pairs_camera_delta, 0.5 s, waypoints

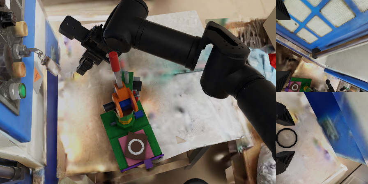R -174 -102 1134, -38 17 91, 43 -84 34, 60. L -209 256 449, -32 -10 94, 81 -55 21, 108. Camera 1039, 0 -37 -93

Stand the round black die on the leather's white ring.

R: position x=-1 y=+0 z=+1 rotation rx=+0.0 ry=+0.0 rz=-0.1 grip=-41 | L: grip=+1
